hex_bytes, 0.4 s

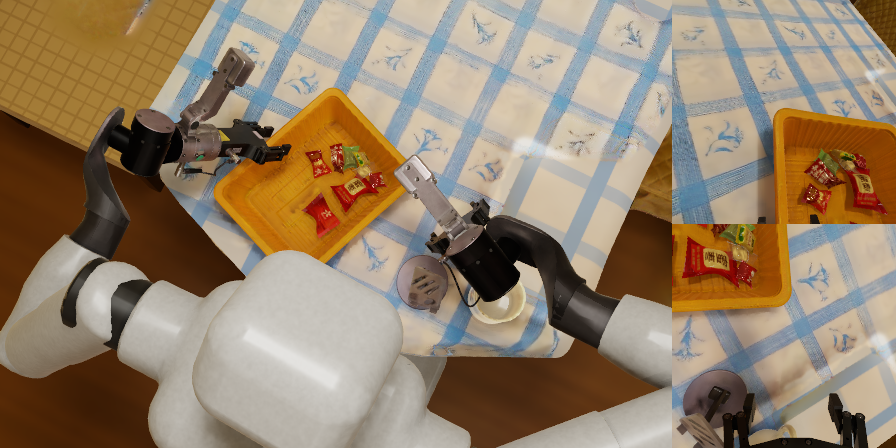R 184 1264 223, 0 93 37, 77 -24 59, 69. L -103 1331 374, 66 72 22, 62 -34 -71, 43. Camera 1400, 0 98 17, 100 0 0

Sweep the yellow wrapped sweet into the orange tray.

8008008008008008000108BE7FE5508087FB80A018
